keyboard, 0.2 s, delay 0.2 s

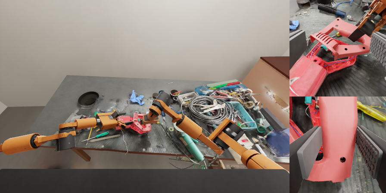R 21 707 418, -7 93 36, 99 2 15, 41. L -97 611 399, 67 56 48, 58 0 -81, 71. Base. Camera 800, 0 73 69, 100 0 0

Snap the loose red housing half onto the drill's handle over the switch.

R> a4 f4 w3 q2 x19
